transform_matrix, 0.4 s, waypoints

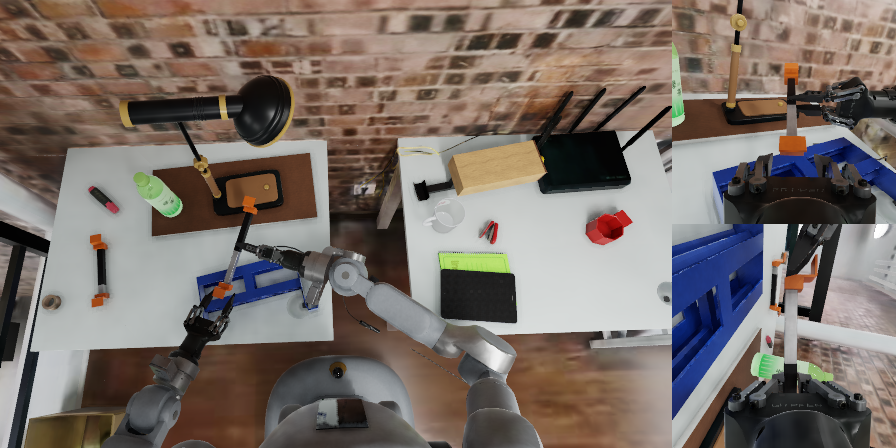R 451 239 124, 33 93 -13, -11 17 98, 16. L 333 282 107, 87 -36 -34, -34 -93 13, 50. Camera 168 5 1148, 31 -1 -95, -4 -100 0
right matrix: -0.936 -0.115 0.334 0.451 0.312 0.175 0.934 0.239 -0.165 0.978 -0.128 0.124; gripper: 0.016
left matrix: 0.367 -0.338 0.867 0.333 -0.003 -0.932 -0.362 0.282 0.930 0.131 -0.343 0.107; gripper: 0.050

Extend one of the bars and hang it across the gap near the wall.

right matrix: -0.936 -0.113 0.332 0.450 0.310 0.173 0.935 0.239 -0.163 0.978 -0.127 0.124; gripper: 0.000
left matrix: 0.363 -0.337 0.869 0.273 -0.002 -0.932 -0.361 0.308 0.932 0.129 -0.339 0.131; gripper: 0.051
